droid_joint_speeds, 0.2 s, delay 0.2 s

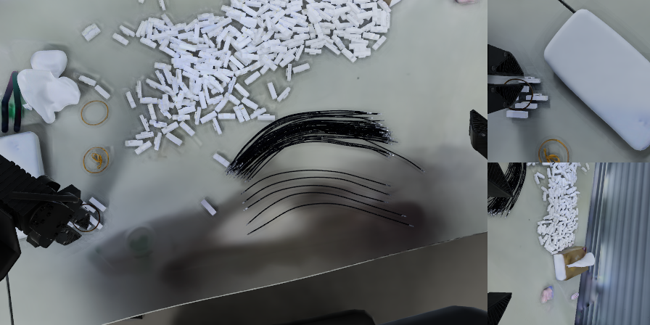R joints 25 -12 -32 -155 -3 71 41, 375 -338 213, 79 19 -58, 25 -97 2, 108. L joints -56 67 -90 -120 153 -14 66, 327 260 25, 1 0 -100, 73 -69 1, 12. Camera 151 29 842, 28 -4 -96, -15 -99 0

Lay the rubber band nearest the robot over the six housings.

[0.00, 0.00, 0.00, 0.00, 0.00, 0.00, 0.00, 0.00, 0.00, 0.00, 0.00, 0.00, -0.01, -0.01, 0.00, 0.88]
